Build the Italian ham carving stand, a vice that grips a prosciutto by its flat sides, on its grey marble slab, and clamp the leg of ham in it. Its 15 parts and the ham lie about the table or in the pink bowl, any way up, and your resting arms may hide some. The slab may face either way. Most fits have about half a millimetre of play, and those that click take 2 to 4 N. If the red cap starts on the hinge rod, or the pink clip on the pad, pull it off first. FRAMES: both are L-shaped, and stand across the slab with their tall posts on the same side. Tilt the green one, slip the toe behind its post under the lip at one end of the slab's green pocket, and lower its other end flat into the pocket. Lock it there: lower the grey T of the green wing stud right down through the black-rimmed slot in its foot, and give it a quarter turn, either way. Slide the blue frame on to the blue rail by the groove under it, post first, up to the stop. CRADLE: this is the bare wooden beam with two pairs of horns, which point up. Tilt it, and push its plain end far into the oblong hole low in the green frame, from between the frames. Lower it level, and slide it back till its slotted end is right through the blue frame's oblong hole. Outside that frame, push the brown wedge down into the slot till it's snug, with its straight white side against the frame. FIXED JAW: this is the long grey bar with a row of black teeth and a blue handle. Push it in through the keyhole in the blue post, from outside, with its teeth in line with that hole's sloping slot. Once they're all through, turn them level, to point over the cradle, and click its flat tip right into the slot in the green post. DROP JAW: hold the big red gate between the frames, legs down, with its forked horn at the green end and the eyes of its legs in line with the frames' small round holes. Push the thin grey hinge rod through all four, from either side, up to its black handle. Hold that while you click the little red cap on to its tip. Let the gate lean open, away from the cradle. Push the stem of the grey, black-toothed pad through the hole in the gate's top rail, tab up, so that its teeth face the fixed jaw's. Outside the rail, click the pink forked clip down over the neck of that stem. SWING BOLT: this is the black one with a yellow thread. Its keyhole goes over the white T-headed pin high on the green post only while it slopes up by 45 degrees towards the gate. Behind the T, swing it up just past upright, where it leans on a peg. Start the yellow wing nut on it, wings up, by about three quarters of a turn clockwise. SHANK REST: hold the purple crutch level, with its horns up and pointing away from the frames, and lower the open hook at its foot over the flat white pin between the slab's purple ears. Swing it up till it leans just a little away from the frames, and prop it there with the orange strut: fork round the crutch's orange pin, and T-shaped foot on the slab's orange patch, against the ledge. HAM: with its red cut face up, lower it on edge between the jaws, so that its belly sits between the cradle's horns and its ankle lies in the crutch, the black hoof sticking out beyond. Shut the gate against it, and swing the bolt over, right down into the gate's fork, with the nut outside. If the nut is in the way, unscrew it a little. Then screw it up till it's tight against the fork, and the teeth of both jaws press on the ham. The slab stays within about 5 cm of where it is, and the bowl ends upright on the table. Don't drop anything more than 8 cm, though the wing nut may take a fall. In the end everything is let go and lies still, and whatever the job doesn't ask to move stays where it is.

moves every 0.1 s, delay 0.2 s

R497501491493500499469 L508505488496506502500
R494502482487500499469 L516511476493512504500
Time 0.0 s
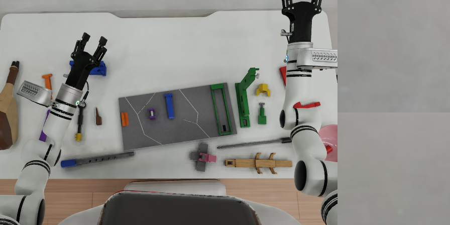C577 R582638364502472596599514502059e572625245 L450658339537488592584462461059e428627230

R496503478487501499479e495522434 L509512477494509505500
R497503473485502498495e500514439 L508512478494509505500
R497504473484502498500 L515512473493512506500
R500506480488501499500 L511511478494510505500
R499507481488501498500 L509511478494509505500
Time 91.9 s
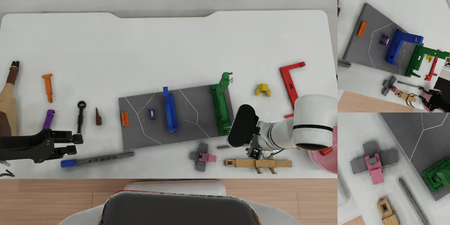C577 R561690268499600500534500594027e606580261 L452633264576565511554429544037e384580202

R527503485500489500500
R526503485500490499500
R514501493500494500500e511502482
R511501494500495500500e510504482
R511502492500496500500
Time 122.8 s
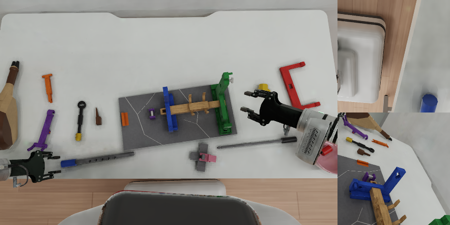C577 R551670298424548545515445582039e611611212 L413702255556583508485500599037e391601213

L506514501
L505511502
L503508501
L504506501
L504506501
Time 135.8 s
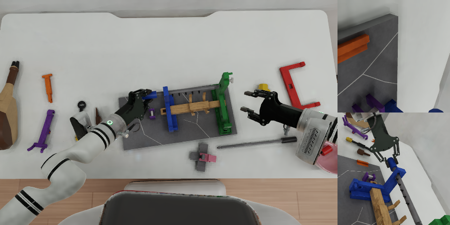C577 R551670298424548545515445582039e611611212 L484687307550553568492425565022e413623211

L499501500508498499500
hold
hold
hold
L499500499
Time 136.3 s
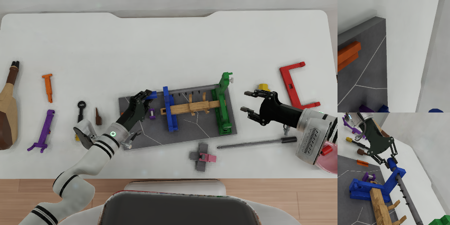C577 R551670298424548545515445582039e611611212 L485687307549541577492414550022e420625204

L499500499500499500500
L501500499
L504500500
L506500501
L506500501
L505500501
L505500501
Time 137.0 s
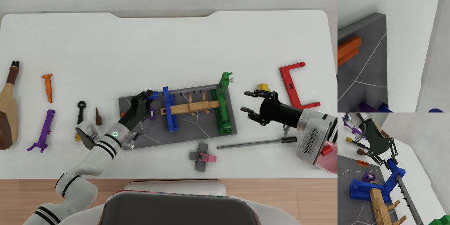C577 R551670298424548545515445582039e611611212 L486687307549541577492414550022e421626203

L507500501
L508500500
L509500500
L510500499
L509500500
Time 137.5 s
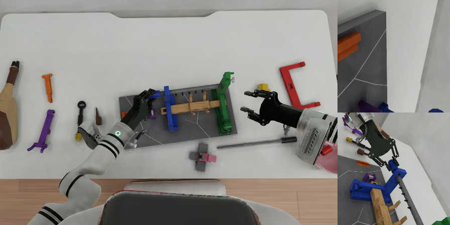C577 R551670298424548545515445582039e611611212 L488687307548541578492414550022e424627203

L507500500
L505500500
L502500500
hold
hold
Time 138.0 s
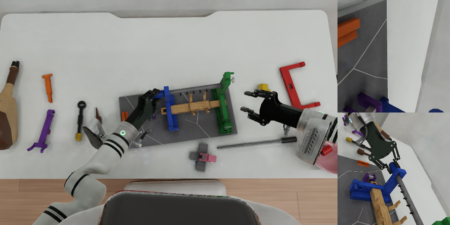C577 R551670298424548545515445582039e611611212 L490687308548541578492414550022e426628203

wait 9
L501500499500500500515
L501500499500500500515
L501500499500500500511
hold
hold
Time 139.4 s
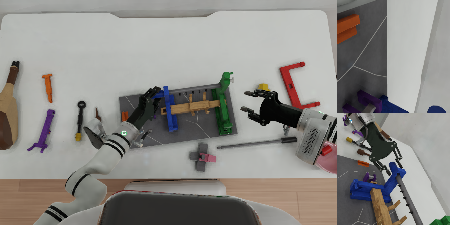C577 R551670298424548545515445582039e611611212 L491687308548541578492414550035e426628202

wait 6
L491496489501501502500
L482492477502501504500
L475492471501501506500
L484496482500500504500
L484502489502502509500
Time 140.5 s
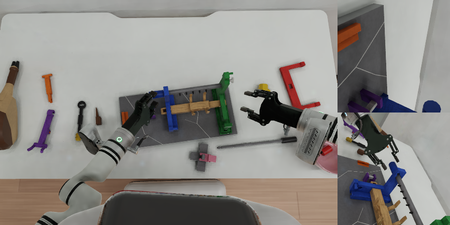C577 R551670298424548545515445582039e611611212 L488684302548541578495413549036e424626197

L481507489505504515500
L476510489506505518500
L477511490505505517500
L478509492505505517500
L479509492505505518500
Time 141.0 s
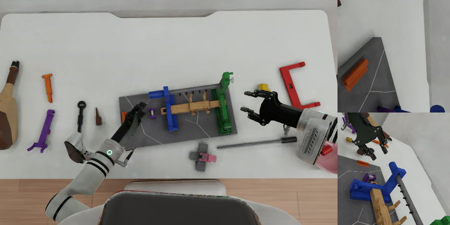C577 R551670298424548545515445582039e611611212 L479686295543546578518411542036e421622190

L478510492505505518500
L478510492504505517500
L478510492504505517500
L478511491503506518500
L479510491503506517500
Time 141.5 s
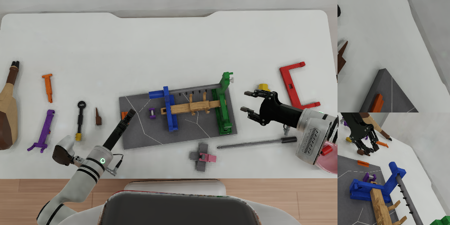C577 R551670298424548545515445582039e611611212 L469691291536551578549419530036e421619185

L478510491503506517500
L478510491503506517500
L478511491502506517500
L478511491502506517500
L478511491502507518500
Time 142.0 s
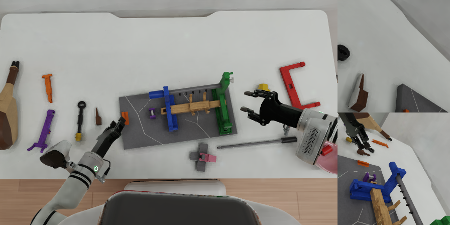C577 R551670298424548545515445582039e611611212 L459695287528556578576437518036e421617182

L478511490501507517500
L478511491501507517500
L477512490501507518500
L478511490500507517500
L487507494499504509500
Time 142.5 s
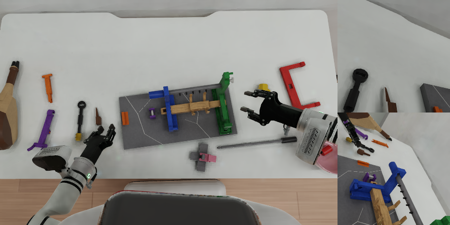C577 R551670298424548545515445582039e611611212 L449700283520561577593465504036e422616179

L488506495500504508500
L486506495500505511500
L486506495500504510500
L491504496500502505500
L493503497500502504500
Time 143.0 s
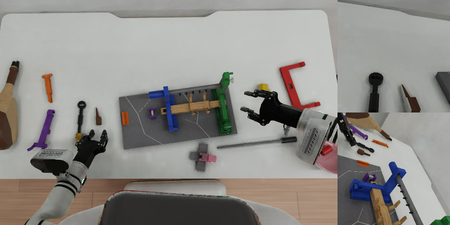C577 R551670298424548545515445582039e611611212 L442703280514565575599485494036e422615178

L492504497500503506500
L491504497500503506500
L491505496500502506500
L492504497500502506500
L492504497500502505500
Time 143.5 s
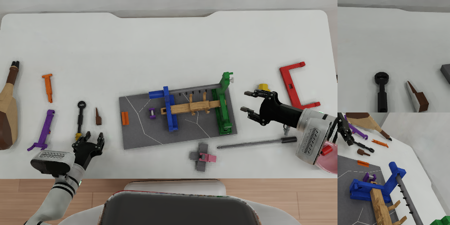C577 R551670298424548545515445582039e611611212 L439705279512565575599495489036e422615177

L495502498
L497501499
L498501500
L498501500
L498500500
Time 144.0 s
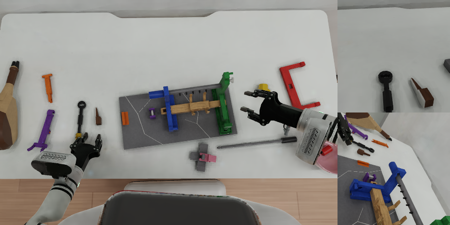C577 R551670298424548545515445582039e611611212 L437706278510566574599500486036e423615177

L498500500
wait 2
L500500509503499500505
L502500519507499499505
L505500525509499498500
L505500524509500499500
L504500516506500499500
L504503512505500499500
L503505512505500499500e496508517
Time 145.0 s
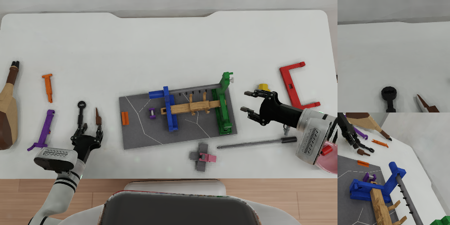C577 R551670298424548545515445582039e611611212 L437706286510557582599501487040e426620182

L504505512505500499500e493507518
L503502511505499498500
L501502506503499499500
L503503504
L502505504e494502510
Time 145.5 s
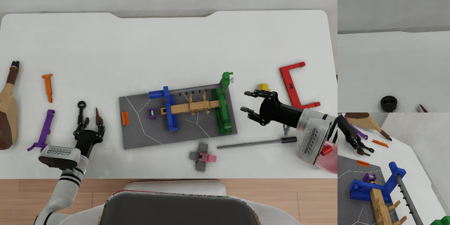C577 R551670298424548545515445582039e611611212 L438708291510550586599502488040e425623189

L501504503e493501509
L501504504
L500505504
L502503502
L502500502
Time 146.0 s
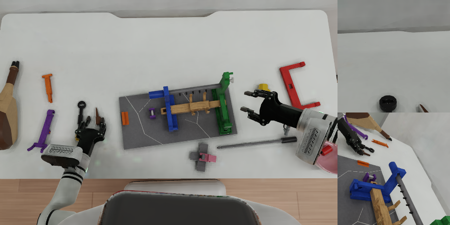C577 R551670298424548545515445582039e611611212 L438710293509550586599502488040e424624192

L502500501
L502500501
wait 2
L501500500500500500460
L501500500500500500460
L500500500500500500473
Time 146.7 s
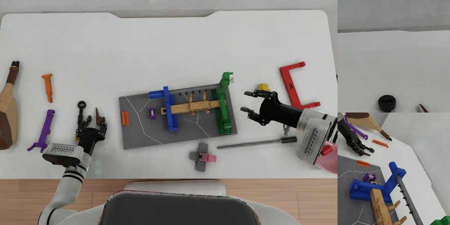C577 R551670298424548545515445582039e611611212 L438711293510550586599501488034e425625193

L500500500500500500484
L500500500500500500484
L500500500500500500484
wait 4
L506478503499502501490
L511455506499505502490
L520448513499509503490
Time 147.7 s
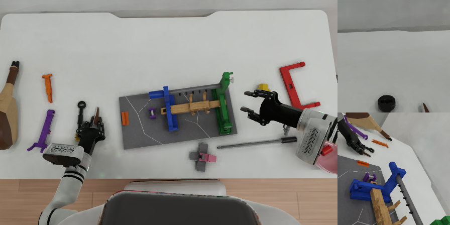C577 R551670298424548545515445582039e611611212 L439710293510550586599502487018e424624193

L527457514497512506490
L537460518497515507490
L540462519498516508490
L541467517498517509490
L543469516499518509490
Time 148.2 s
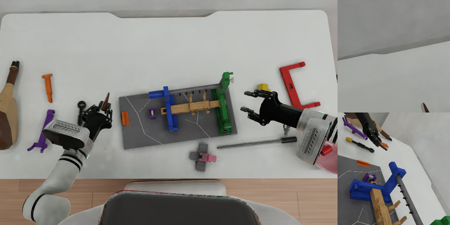C577 R551670298424548545515445582039e611611212 L453688301522555581594509468018e422621187

L539474512499517508490e502511527
L535477510500515508490e504510527
L528484506499511504490
L528483505500513506490
L530483503500515508490
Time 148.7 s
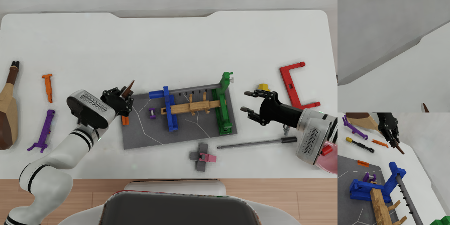C577 R551670298424548545515445582039e611611212 L471675307535561571580520443018e421625199

L523485504501511506490
L522486502501512507490
L526487500500515509490
L532483499502518510490
L529484498502518510490
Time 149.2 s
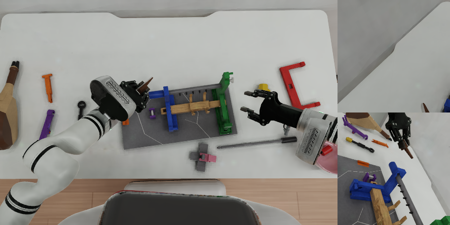C577 R551670298424548545515445582039e611611212 L484669307542567561563528427018e418625215

L526487496502518510490
L524488495502518511490
L520492494502517511490
L519493493502517511490
L516495492502517511490
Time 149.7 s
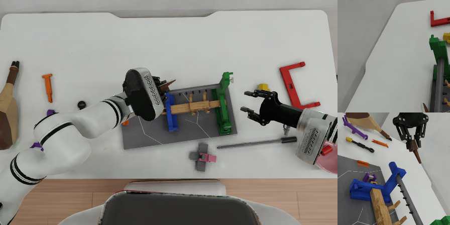C577 R551670298424548545515445582039e611611212 L498663305547573549531538413018e419621236

L515496492503518512490
L511498492503517512490
L510499492503517511490
L507501492503516511490
L505502492503516512490
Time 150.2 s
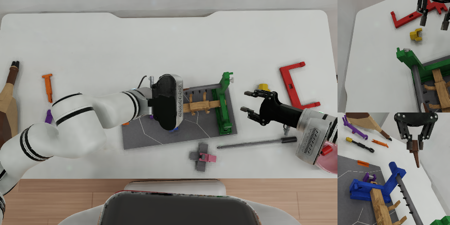C577 R551670298424548545515445582039e611611212 L506661301545581538496544410018e423614252

L503503492503516512490
L501503493504516512490
L499505494504516512490
L498506495504516512490
L496506496504515512490
